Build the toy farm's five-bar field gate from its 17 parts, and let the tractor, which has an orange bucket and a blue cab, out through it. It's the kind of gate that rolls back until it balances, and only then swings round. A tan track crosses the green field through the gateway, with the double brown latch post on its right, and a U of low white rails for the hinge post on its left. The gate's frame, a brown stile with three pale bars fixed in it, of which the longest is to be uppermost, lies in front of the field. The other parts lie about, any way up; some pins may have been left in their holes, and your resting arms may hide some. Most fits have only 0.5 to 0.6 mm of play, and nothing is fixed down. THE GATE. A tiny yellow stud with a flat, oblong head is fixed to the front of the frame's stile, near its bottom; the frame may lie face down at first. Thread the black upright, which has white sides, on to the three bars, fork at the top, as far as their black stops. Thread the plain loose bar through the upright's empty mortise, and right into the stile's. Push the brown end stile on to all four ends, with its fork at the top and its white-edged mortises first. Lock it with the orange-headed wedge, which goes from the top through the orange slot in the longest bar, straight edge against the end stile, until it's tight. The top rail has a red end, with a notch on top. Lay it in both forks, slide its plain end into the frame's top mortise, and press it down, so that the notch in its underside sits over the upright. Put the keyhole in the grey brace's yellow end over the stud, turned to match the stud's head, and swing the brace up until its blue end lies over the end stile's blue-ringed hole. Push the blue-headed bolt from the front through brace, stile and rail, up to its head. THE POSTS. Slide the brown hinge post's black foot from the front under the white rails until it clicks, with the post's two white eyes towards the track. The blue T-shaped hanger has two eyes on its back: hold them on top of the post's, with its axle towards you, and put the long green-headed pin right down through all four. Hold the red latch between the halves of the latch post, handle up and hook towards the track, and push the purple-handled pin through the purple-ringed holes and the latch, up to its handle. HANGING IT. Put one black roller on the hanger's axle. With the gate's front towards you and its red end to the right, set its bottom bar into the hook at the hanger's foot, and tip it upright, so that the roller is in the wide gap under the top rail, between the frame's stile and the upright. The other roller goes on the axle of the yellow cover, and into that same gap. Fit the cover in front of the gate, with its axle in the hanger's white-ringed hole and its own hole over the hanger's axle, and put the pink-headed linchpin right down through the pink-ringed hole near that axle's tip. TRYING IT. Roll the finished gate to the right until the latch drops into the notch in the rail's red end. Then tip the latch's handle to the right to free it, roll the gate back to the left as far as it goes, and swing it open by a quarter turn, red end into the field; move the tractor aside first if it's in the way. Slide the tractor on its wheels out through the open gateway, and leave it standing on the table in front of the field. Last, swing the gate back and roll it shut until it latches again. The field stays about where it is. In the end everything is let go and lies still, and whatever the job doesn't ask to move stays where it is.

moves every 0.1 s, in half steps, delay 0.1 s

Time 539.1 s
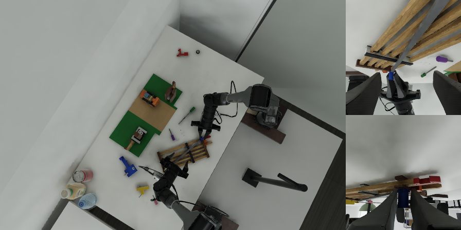C581 R536857274489569429599499483022 L508850250537571560415501552069

R499494498
R499492498
R499492498
R501482506498498501500
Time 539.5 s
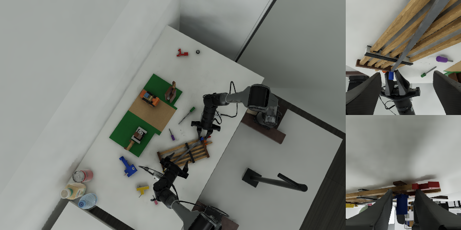C581 R536858274489570429599498483028 L508850250537571560415501552069

R503472512
R505464516
R503456521
R500466516
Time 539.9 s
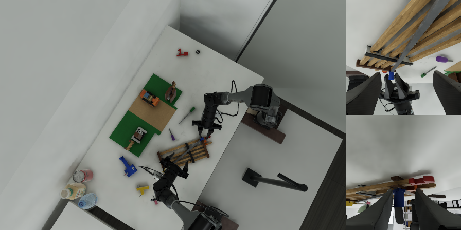C581 R537855275490570429599498485028 L508850250537571560415501552069

R496478509
R496486505
R495488503
R495488503
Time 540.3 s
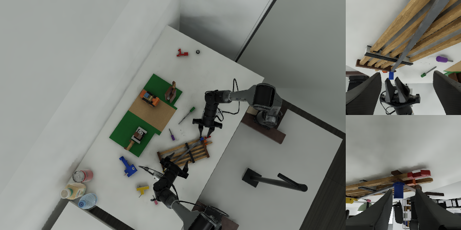C581 R538853276491570429599498485028 L508850250537571560415501552069

R493490504
R495492503
R497494502
hold
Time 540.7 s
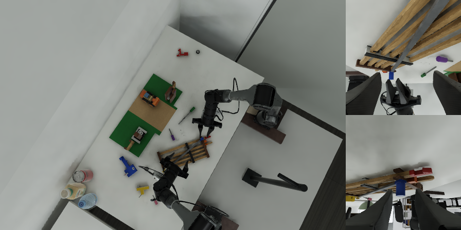C581 R537852277490569428599498485028 L508850250537571560415501552069

hold
hold
hold
R495492519500508500509
R490482538502514499509
